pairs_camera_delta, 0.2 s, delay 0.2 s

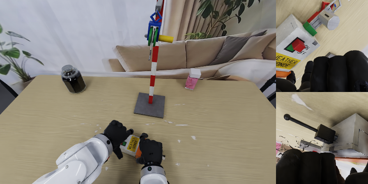R 46 259 566, -30 34 89, -33 84 -43, 79, tips -22 -87 213, -4 -197 208, -4 -128 129, 4 -129 100, 23 -132 101. L -85 212 555, 1 69 73, 34 -69 64, 87, tips -57 99 197, -41 218 196, -21 139 96, -6 135 87, 10 128 81. Camera 621, -1 -68 -74

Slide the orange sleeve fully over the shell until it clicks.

R: position x=+0 y=+2 z=+0 rotation rx=-0.4 ry=+0.0 rz=-0.1 grip=-43 thumb thumb_x=+0 thumb_y=+0 thumb_z=+0 index index_x=+0 index_y=+0 index_z=+0 | L: position x=-4 y=+3 z=+24 rotation rx=+0.5 ry=+0.0 rz=+0.0 grip=+1 thumb thumb_x=+1 thumb_y=+1 thumb_z=+0 index index_x=+1 index_y=-1 index_z=+0
